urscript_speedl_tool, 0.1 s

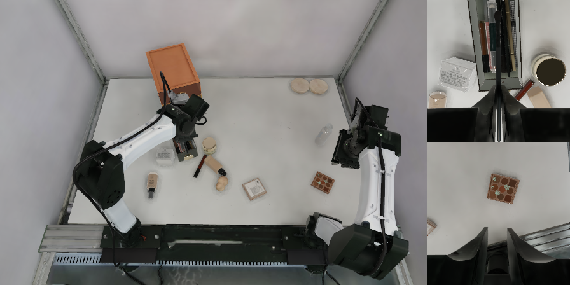R 389 744 369, 14 91 40, 94 0 -34, 23. L -120 802 504, -18 81 55, 97 5 25, 4. Camera 940, -1 86 51, 100 1 0

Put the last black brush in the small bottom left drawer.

speedl(in_tool([0.000, 0.000, 0.000, 0.00, 0.00, 0.00]), a=5) # right
rq_move(186) # right
speedl(in_tool([-0.004, -0.008, 0.092, 0.09, -0.04, 0.05]), a=5) # left
rq_move(255) # left
